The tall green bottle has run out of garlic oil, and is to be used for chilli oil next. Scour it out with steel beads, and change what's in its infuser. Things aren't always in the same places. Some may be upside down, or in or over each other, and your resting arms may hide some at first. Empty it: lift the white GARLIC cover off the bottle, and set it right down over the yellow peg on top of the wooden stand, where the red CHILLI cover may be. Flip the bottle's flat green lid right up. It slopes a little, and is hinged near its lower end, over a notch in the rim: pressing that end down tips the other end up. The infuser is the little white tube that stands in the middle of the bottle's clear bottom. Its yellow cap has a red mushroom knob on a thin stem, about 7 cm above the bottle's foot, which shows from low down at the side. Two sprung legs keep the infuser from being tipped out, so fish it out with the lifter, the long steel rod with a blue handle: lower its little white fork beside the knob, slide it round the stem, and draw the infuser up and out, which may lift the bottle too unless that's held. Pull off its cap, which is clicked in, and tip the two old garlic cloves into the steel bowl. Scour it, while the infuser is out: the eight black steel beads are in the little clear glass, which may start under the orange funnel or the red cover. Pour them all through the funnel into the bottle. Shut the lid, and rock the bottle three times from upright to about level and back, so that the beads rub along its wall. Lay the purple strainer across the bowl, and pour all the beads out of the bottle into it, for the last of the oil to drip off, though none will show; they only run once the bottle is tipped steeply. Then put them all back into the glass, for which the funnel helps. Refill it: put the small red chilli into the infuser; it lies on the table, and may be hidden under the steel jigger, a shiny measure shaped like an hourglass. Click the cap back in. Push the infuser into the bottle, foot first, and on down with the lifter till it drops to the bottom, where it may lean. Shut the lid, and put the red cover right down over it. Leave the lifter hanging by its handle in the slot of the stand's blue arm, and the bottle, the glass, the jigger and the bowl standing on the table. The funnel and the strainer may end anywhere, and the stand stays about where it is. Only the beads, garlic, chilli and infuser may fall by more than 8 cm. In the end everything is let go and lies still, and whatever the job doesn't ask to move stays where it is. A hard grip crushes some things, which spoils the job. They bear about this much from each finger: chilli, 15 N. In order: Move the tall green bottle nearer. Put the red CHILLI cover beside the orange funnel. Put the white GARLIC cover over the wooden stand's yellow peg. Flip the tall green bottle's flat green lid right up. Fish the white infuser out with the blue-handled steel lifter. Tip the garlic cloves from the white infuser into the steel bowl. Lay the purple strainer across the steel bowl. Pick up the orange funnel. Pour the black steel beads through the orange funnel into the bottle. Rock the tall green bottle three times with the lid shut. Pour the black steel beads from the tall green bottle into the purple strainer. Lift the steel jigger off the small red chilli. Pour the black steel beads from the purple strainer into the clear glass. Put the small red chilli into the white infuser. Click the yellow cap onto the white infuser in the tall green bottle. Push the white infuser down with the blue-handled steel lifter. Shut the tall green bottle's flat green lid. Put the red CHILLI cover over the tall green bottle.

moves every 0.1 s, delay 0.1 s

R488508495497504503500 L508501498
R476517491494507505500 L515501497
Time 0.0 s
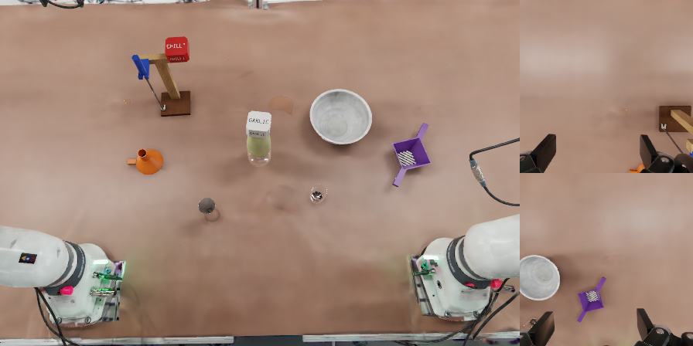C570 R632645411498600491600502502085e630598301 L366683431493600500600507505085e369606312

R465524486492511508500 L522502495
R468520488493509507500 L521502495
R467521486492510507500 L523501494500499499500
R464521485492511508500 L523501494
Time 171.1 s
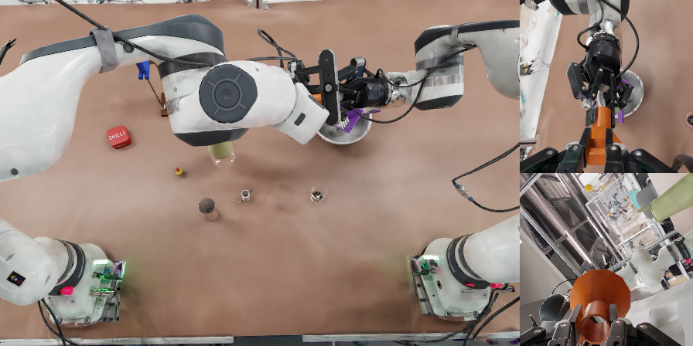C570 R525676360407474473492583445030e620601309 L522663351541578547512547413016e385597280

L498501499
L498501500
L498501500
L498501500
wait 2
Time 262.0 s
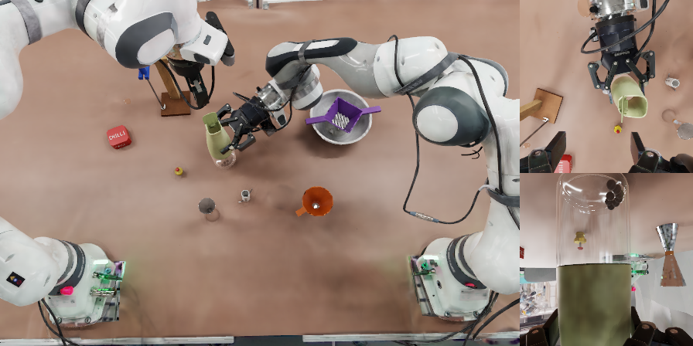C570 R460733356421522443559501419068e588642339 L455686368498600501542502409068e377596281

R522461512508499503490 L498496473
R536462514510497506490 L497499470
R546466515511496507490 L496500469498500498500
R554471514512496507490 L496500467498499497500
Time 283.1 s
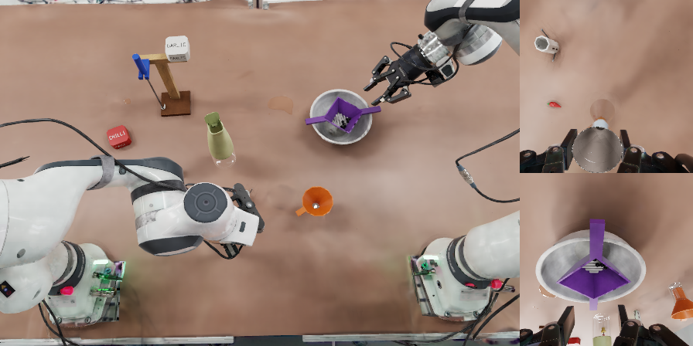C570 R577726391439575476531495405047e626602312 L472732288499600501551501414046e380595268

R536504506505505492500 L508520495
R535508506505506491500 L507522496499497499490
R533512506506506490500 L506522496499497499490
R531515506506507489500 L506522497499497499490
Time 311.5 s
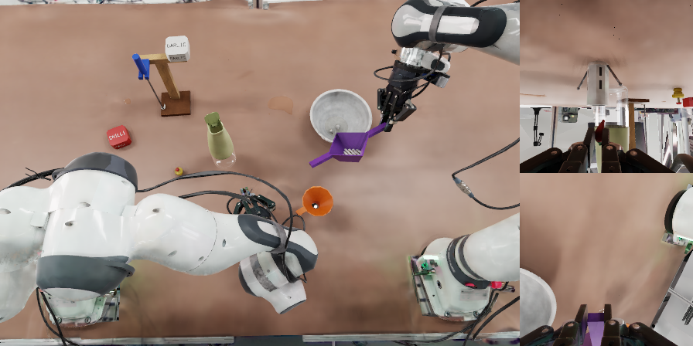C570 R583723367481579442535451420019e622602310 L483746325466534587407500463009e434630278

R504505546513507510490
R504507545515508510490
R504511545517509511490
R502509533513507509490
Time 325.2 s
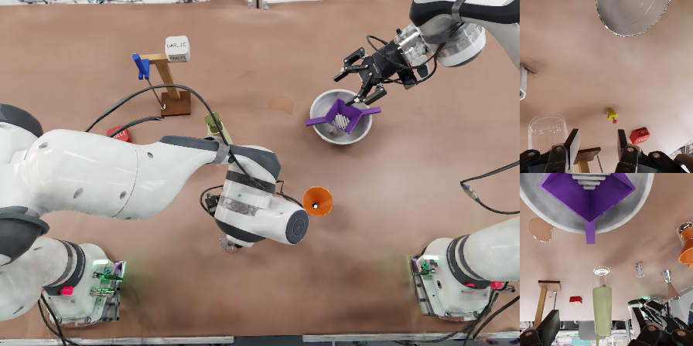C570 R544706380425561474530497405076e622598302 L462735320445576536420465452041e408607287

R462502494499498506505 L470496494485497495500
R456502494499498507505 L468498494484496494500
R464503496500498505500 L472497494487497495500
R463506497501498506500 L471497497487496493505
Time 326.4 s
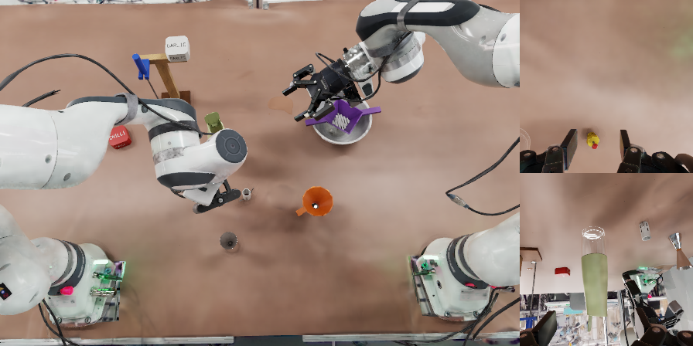C570 R509710371417544466535495407081e613605314 L443737326462593503418468453046e387598284

R463516498501498508500 L476502509494496487500
R459518497501497509500 L476503512494495485500
R465516498501498508500 L479502509495496488500
R465521499501498508500 L480503512497495487500
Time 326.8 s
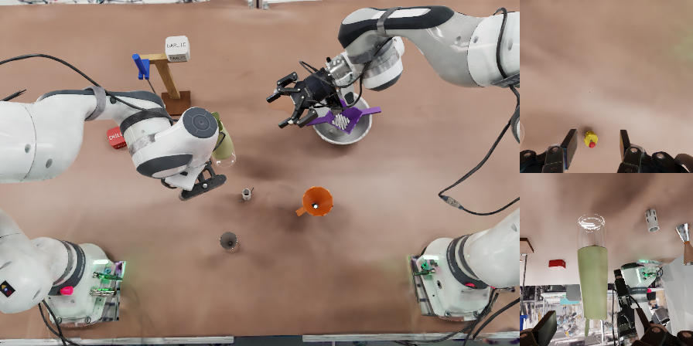C570 R499714368415537463538495408081e608610320 L437739332473596497417475450046e382597282

R465525499501498509500 L484505515499495486500
R463529499501497511500 L485507519500494484500
R470524500501498509500 L486505514500495487500
R468524498501498509500 L488510517501495488500
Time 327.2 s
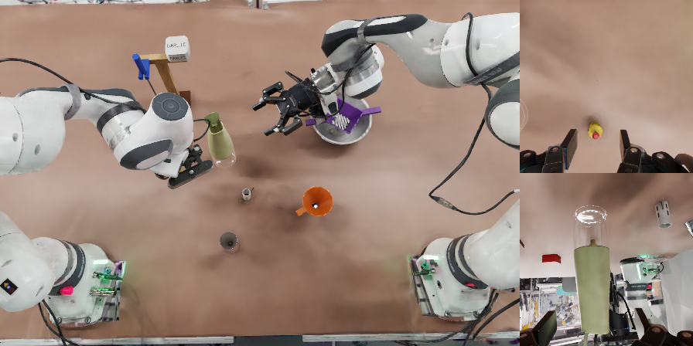C570 R489722365413530461540496408081e604617327 L433742339486599496417486446046e379596283

R467521497501498508500 L492514518503495488500
R466517495501498508500 L495517519504494488500
R474511497502499506500 L495515512502496491500
R476507498502500505500 L496518505500498495500
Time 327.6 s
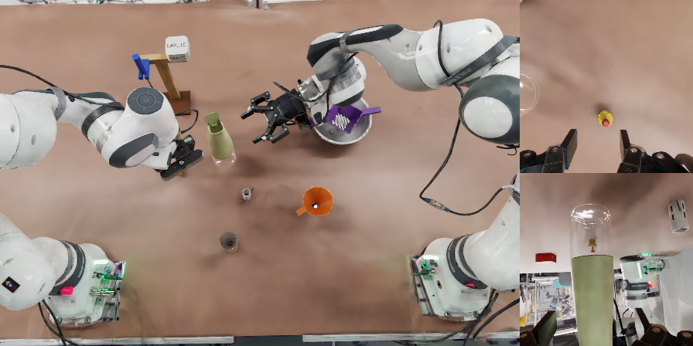C570 R481729363412524459542496409081e599625332 L432745346497600501419498441046e378596285

R479503498503500503500 L498518499499499497500
R480501498503500502500 L500517497
R482501498503501502500 L499517497
R484502499503501502500 L499515497
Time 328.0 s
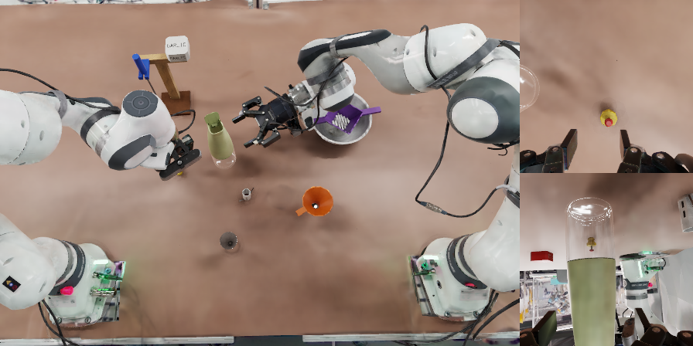C570 R476730361412523458542497409081e596628334 L432749347499600501420500440046e380597288

R487502499503501502500 L498513497
R489502501503501501500 L498510497
R492501502503501501500 L498510498
R495500503503501501500 L498511498
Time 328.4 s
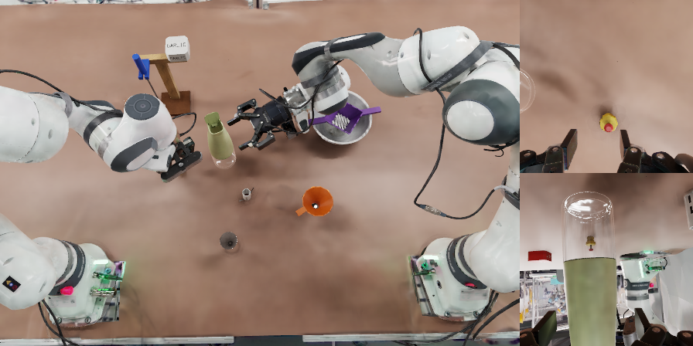C570 R473730360412523458542497409081e595629334 L432752346499600501420500441046e382598290

R496500504503501502500 L498512499
R497499504503501502500 L497510499
R497499504503501502500 L497508499
R497499504503500502500 L497506499
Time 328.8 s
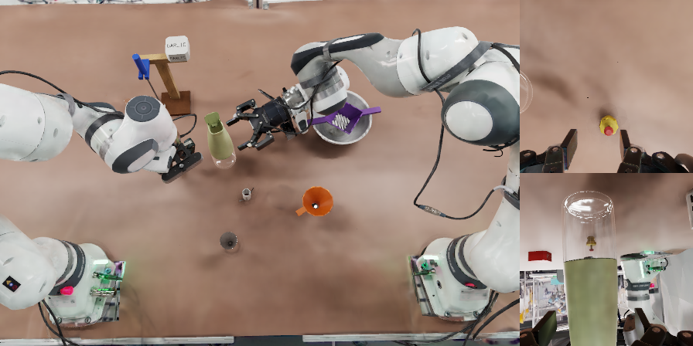C570 R472731360412523459542497409081e595629334 L432754346499600501420500440046e383599291

R498499503503500501500 L498504499
R499500502 L498503499
L498503499
L499502498
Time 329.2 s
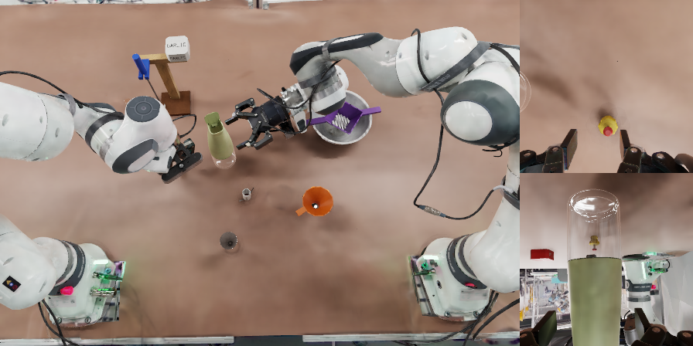C570 R472731360412523459542500409081e595630334 L431754347499600501420500440046e383599292

L499502498
R502499501 L500501498
L500500498
hold
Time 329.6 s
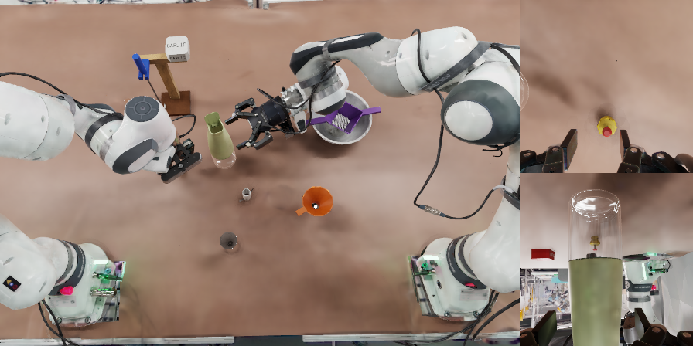C570 R472730361411523460542500409081e595630334 L431755346500600500420500440046e383599292

hold
hold
R500500498
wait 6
R492503495 L495505499500495500500
R484505492 L491511497500490500500
R477507490 L492517497500490500500
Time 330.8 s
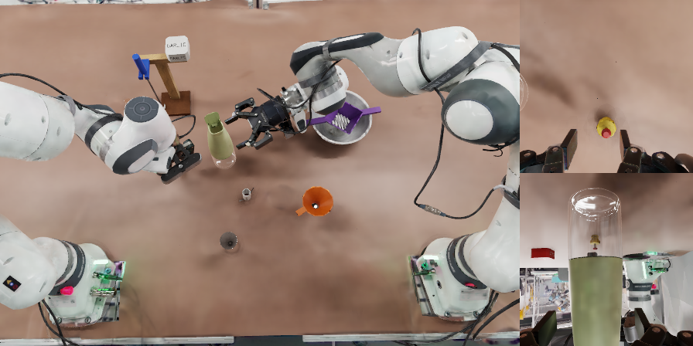C570 R471730360411522459542500409081e594630334 L430756346500600500421500438046e384599293

R474508491 L494521498500492500500
R474508493 L498522500500495501500
R480506498 L500518501499497501500
R483504500 L500514502
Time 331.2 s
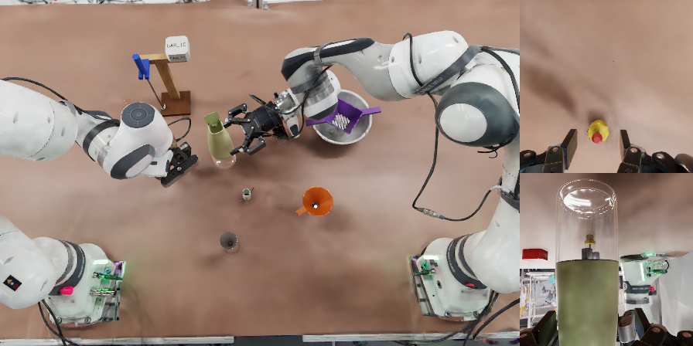C570 R466732356412523458543500410081e592632334 L429760344501600500424500435046e385600295

R485503501 L501510504
R485503499 L502507505
R484503498 L502507506
R483503497 L503507506
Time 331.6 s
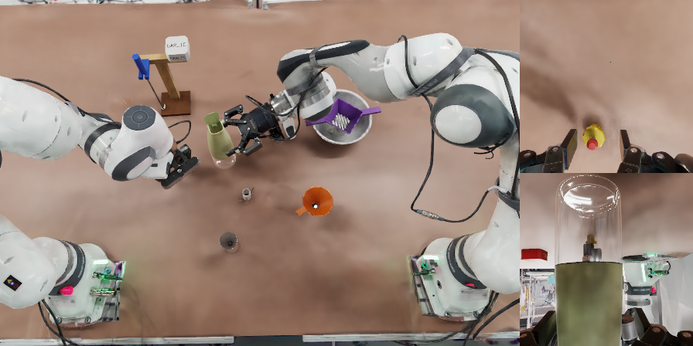C570 R463733356412523458543500410081e591634335 L428762344501600499424500435046e386601297

R483503497 L502508505
R486503498 L502507505
R489503499 L502507505
R491502500 L502506506
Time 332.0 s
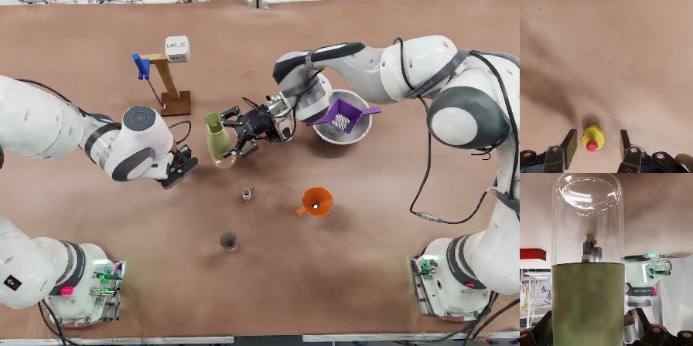C570 R461733355412523458543501410081e589635334 L428762344501600499424500435046e386601297

R492502501 L503505506
R494501501 L503505506
R496500502 L503505506
R498500503 L502504506
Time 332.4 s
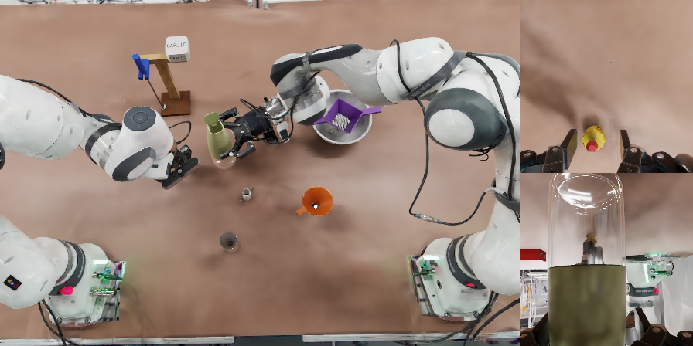C570 R459734354412523459542500409081e588635334 L428763344501600499425500434046e387602298

R500500503 L502504504
R501500502 L501502502
hold
hold
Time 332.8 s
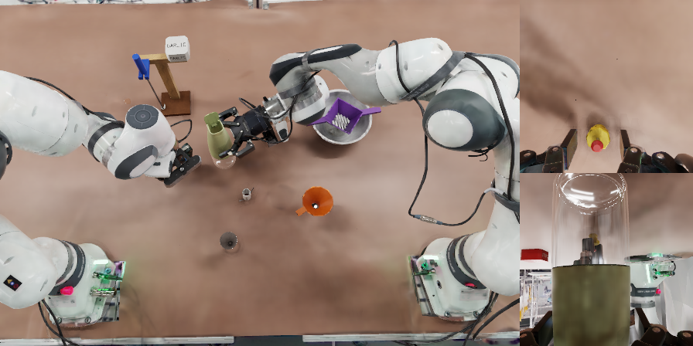C570 R459734355411523460542500409081e588635334 L429764346500600499426499433046e388602299

L500498499
L500498499
L499498499
L499498499
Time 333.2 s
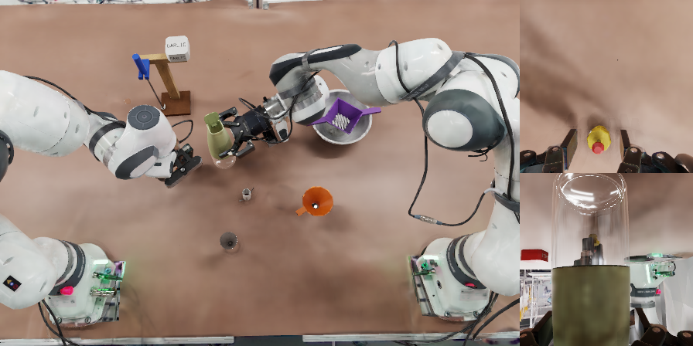C570 R459734355412523459542500409081e588635334 L429764345500600499425499434046e388603299

L499498500
L499498500
L499498499
L499498499
R501499500500500500460 L499498499500500500460
R501499500500500500460 L499498499500500500460
R501499500500500500460 L499498499500500500460
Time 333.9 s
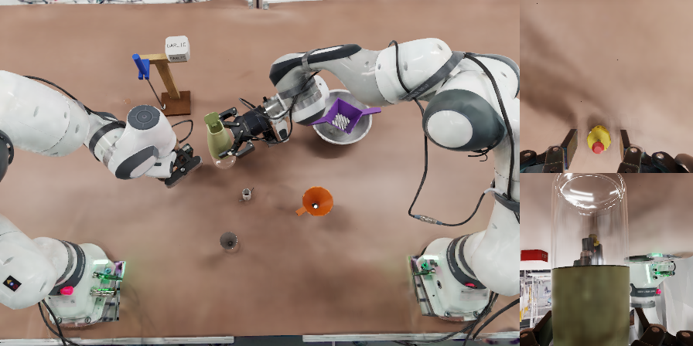C570 R459734355411523460541500409068e588635334 L429764345500600499425499434031e388603299

R501499499500500500460 L499498499500500500469
R501499499500500500460 L499498499500500500476
R501499499500500500460 L499498499500500500476
L499499499500500500476
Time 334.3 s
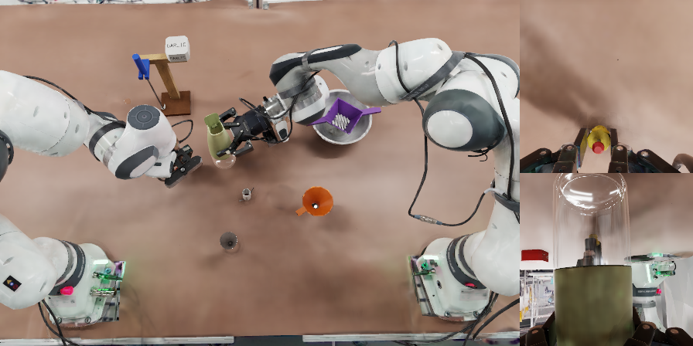C570 R459734355411523460541500409068e588635334 L429764346500600499425499434025e388603299

L499499499
L498500498
L498500498
L498500498
L499485499
L499470499
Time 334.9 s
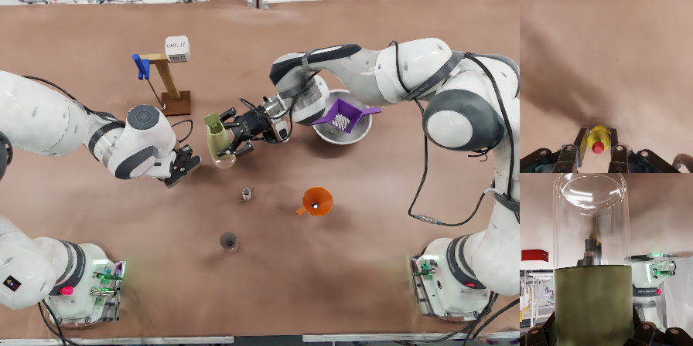C570 R459734355411523460541500409068e588635334 L429763345500600499425499434025e387602297

L500456500
L501461500
L502461490
L503463479500499498490
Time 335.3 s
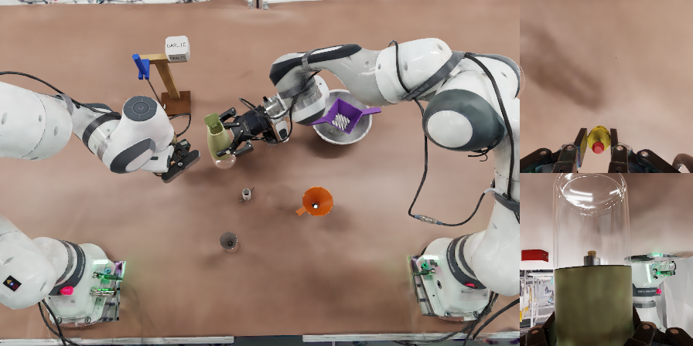C570 R459734355411523460541500409068e588635334 L429752346498600500425499434025e381598289

L504466473
L510470465500498498490
L516475459500497498490
L521480454499497498490
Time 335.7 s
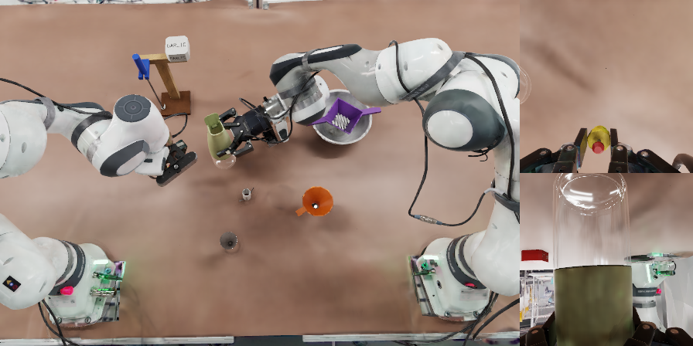C570 R459734355411523460541499409068e588635334 L430743338498600500426499433025e374595278

L518487465499498498490
L523490468499498498490
L528491470499497498490
L536491467499497498490
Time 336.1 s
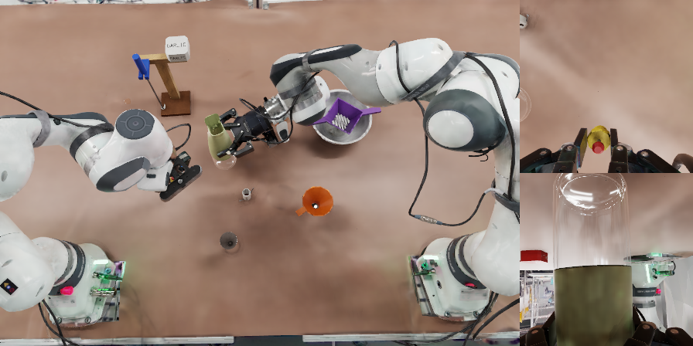C570 R459734355411523460541499409068e588635334 L434740328498600501427499432025e370594271

L531493473498498498490
L537492476498498498490
L543492480498498498490
L551491479498497498490
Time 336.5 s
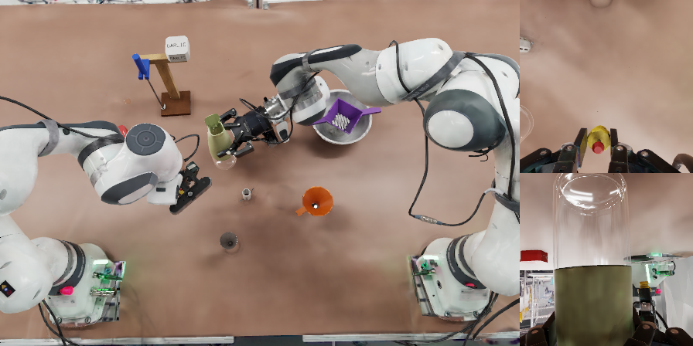C570 R459734355411523460541499409068e588635334 L441738321498600502428500431025e370594269

L544494483497498498490
L548499485496498499490
L552503488496498499490
L560506489495498499490
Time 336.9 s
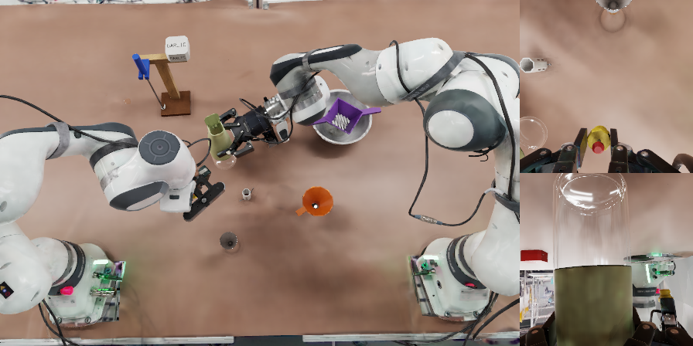C570 R459734355411523460541499409068e588635334 L451734318500600504429502430025e373595269

L551508491495499500490
L553510496496499500490
L554511503496499501490
L560510506497498501490
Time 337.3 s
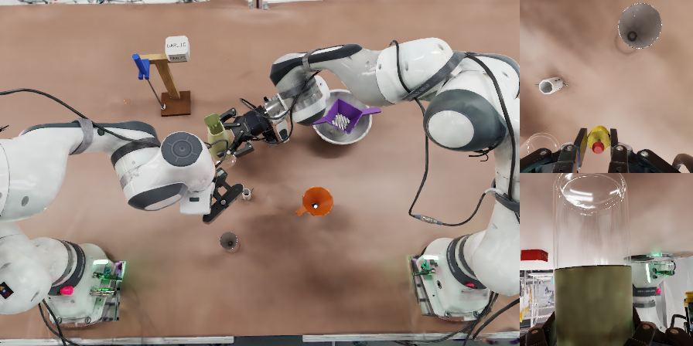C570 R459734355411523460541500409068e588635334 L462734317500600503430502429025e379595274

L550510505496499500490
L550513510496499500490
L548515515496499500490
L547516520497499500490
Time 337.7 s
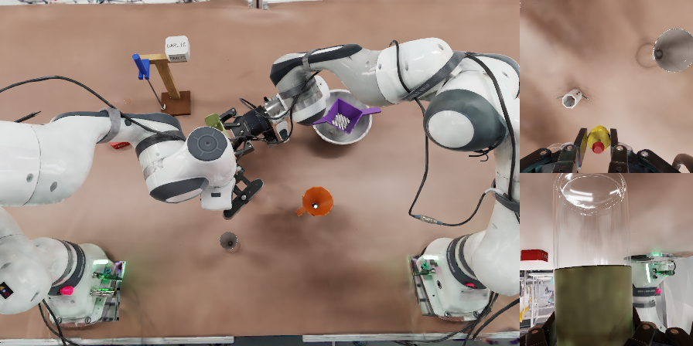C570 R459734355411523460541500409068e588635334 L473734319500600502431502428025e386597281

L542515520497499500490
L533522515497499501490
L524527510497499501490
L519528506
